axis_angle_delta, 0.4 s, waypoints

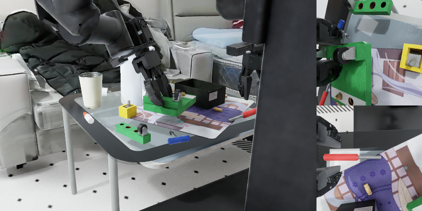R 136 -233 64, 0 0 -100, 100 0 0, 43. L 231 75 87, -39 -25 -89, 48 -88 3, 30. Camera -527 573 387, 80 -50 -33, -53 -85 0

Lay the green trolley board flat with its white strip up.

right position: 0.0 0.0 0.0; rotation: 0.87 0.15 0.47 0.2; gripper: 4.5
left position: 0.3 -1.4 -2.5; rotation: 0.62 0.62 0.47 2.1; gripper: 0.0
